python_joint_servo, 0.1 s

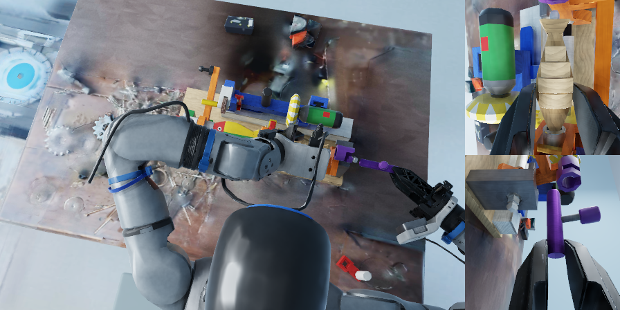R joints -13 -65 9 29 -62 -72 -44, 260 -208 115, 56 83 -7, 5 5 100, 14. L joints -112 48 -86 -31 -81 58 11, 274 -25 133, 49 -45 -75, -83 3 -55, 27. Camera -1 41 859, 31 6 -95, 19 -98 0
right.servo_j([-0.224, -1.135, 0.155, 0.513, -1.084, -1.248, -0.773])
right.gripper.move(0.014)
left.servo_j([-1.949, 0.843, -1.506, -0.540, -1.416, 1.017, 0.190])
left.gripper.move(0.027)

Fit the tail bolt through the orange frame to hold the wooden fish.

right.servo_j([-0.193, -1.135, 0.124, 0.418, -0.968, -1.194, -0.682])
right.gripper.move(0.000)
left.gripper.move(0.013)
